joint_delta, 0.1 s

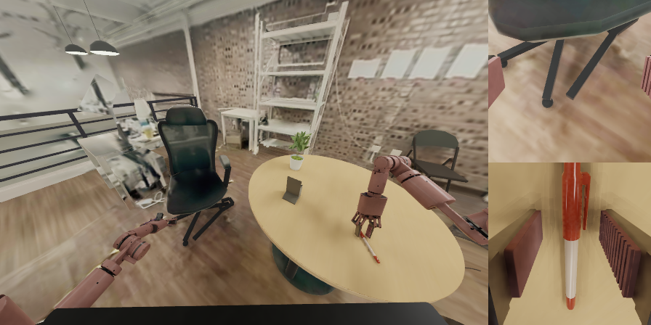R joints -60 36 85 -74 64 122 15, 407 -539 19, -29 3 -96, -14 -99 1, 37. L joints -82 -98 95 -100 20 43 -26, 589 444 -107, 76 1 -65, 0 -100 -2, 81. Torso joints 0. Base. Camera 54 1 611, 86 -1 -52, -1 -100 0

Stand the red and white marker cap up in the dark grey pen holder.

R500500500500500500500495 B500500500
